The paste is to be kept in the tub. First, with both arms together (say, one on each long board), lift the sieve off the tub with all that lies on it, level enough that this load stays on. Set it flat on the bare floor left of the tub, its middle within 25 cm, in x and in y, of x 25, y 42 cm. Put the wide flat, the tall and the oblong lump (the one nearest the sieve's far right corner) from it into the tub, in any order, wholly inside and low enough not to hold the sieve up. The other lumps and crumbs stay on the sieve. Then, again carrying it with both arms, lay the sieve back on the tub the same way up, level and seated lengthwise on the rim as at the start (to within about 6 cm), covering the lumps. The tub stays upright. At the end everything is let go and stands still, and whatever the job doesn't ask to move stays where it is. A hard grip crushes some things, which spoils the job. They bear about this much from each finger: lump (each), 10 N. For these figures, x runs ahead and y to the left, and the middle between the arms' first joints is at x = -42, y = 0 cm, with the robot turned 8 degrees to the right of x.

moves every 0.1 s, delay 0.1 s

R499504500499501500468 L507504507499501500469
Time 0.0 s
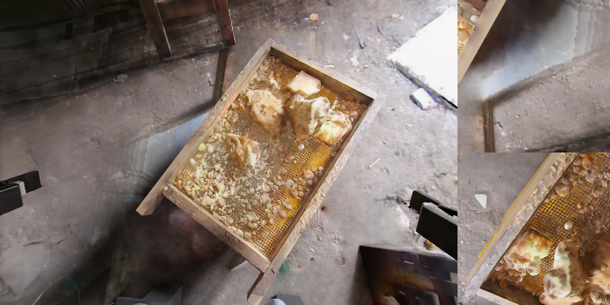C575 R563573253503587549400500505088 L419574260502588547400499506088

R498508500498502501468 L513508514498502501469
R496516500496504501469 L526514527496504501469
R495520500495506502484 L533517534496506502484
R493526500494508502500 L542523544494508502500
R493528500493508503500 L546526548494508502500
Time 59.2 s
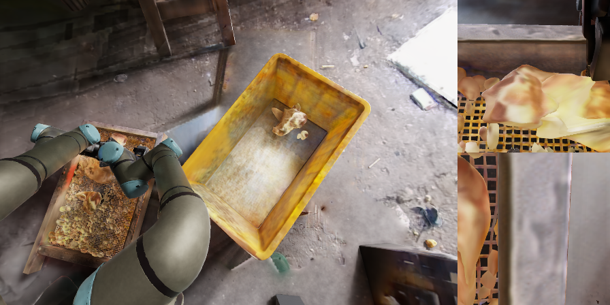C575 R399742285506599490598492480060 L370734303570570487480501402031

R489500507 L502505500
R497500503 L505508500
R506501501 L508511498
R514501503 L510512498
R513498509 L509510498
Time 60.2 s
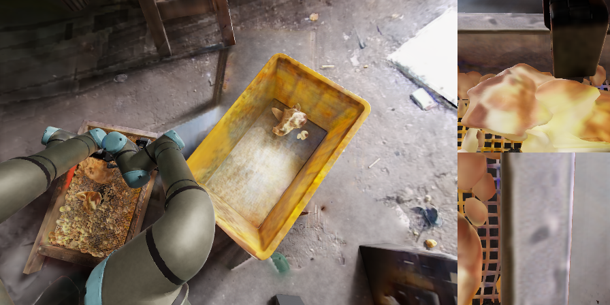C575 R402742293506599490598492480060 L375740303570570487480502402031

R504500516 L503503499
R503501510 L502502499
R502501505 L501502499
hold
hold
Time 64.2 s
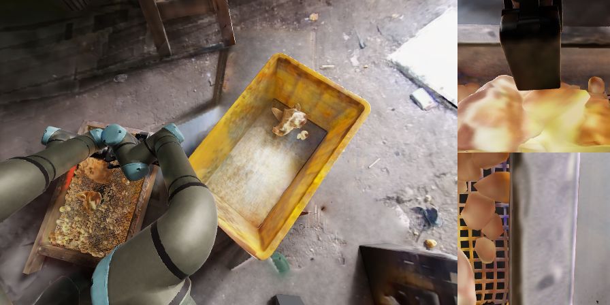C575 R402739298507599489598491480060 L376737302570570487481501402031

R499483501 L500486500
R499482501 L500485500
R499482501 L500484501
R499482501 L500484501
R499483501 L500485500
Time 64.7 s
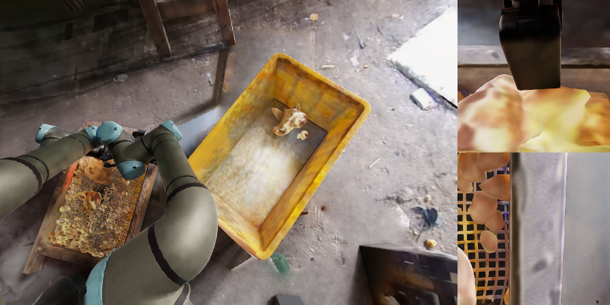C575 R402733298507599490598491480060 L376731302570570487481501402031

R499484501 L500486500
R499486501 L500488500
R499487501 L500489500
R499491501 L500494500
R499495501 L500497500
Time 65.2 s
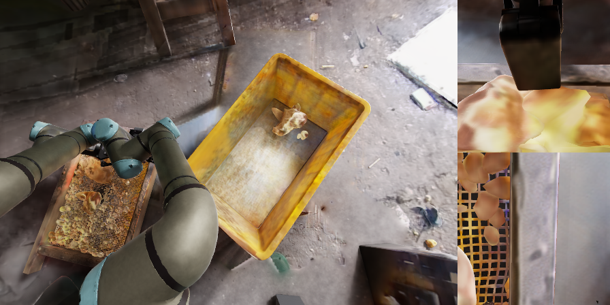C575 R402729298507599489598491480060 L376726302570570487481501402031

R499497501
R499497501
R499497501
R499497501
R499497501
R499497501
R499497501
R499497501
R499497501
R499497501
R499496501 L500498500
R500495501 L501497500
R501494500 L502496500500501501500
R502493500500501501500 L503495500
R502491500501503502500 L504492501501503501500
R503489499501504503500 L504490501501503501500
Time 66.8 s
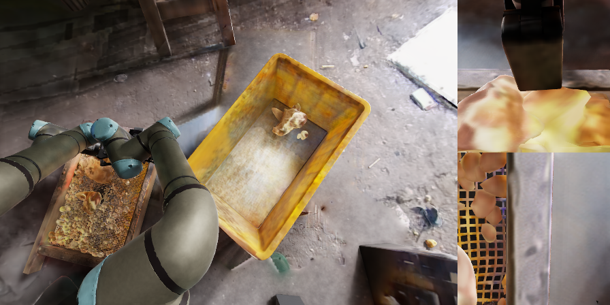C575 R402727297507599489598491480060 L377725302569571486480501402031

R504487499501504503500 L506487501501504502500
R505486498501504502500 L507487501501504502500
R506484498501505502500 L508484501501505503500
R507483497501506503500 L509483500501506503500
R508481498501506504500 L511480501501506503500
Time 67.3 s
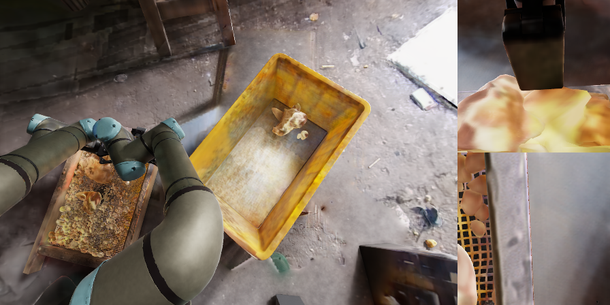C575 R405722296502599490596495473060 L380719303566573483473502404031

R509480497501506504500 L511480501501507503500
R509479497501506503500 L512479501501507503500
R509479497501506503500 L511479500501507503500
R509479498501506503500 L511479500501506503500
R509479498502506503500 L511479500501505502500
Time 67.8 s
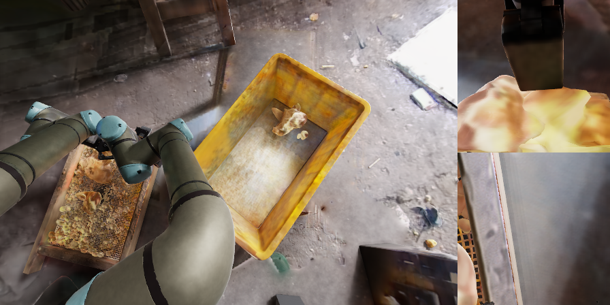C575 R409714294496600491593500463060 L385709303560577477462502407031

R509479498501506502500 L511479500500505502500
R509479498501506502500 L511479500500505502500
R509478498501505502500 L512478500501506503500
R509477498501505503500 L513477500501505502500
R510476498501505502500 L513477500501505502500
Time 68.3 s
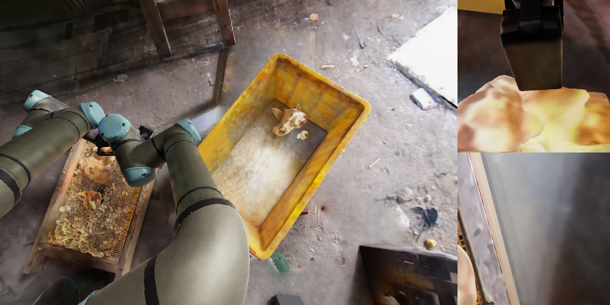C575 R413706293493599492590503456060 L390701304556579473456501410031

R510476498501505502500 L512478500500505501500
R510476498501504501500 L512478499500505501500
R510476498501504502500 L512477499500504501500
R510475499501504502500 L512476500500504501500
R510475499501504501500 L512477499500504501500
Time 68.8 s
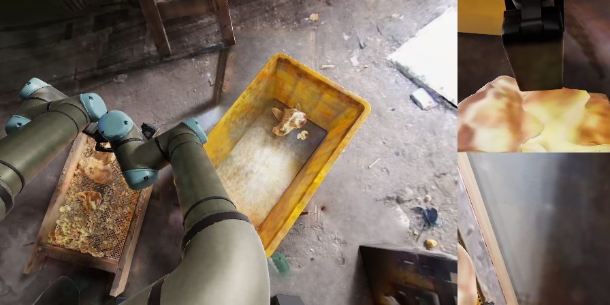C575 R418697291490599493586505450060 L396690304552580470450500414031

R510476499500503501500 L512478499500503501500
R511475499500503500500 L512477500500503501500
R511475498 L512478499
R511475499501503500500 L511477499500502500500
R511475499 L511477499500502499500
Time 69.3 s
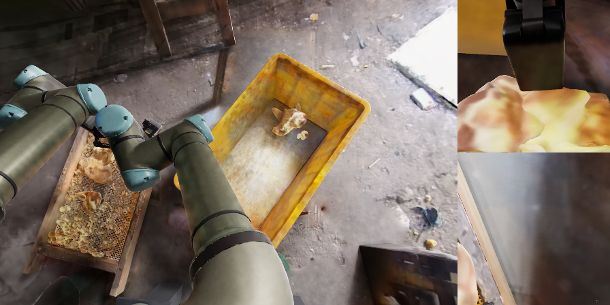C575 R422687290489599494584506446060 L401681304550580467446499416031

R512476499500502500500 L512477499
R512475499 L512478499500502499500
R511475500500502500500 L512477499
R511475499 L512477499500502500500
R511475499500502499500 L512477499499502500500
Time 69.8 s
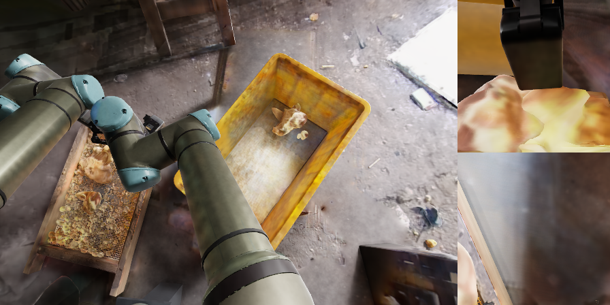C575 R428676289489599494582505443060 L407670303550580466443500418031

R512475499500502499500 L512478499
R511475499 L511478499499502499500
R511475500500502500500 L511477499
R511475499 L511477499
R512475499500502500500 L512477499500502499500
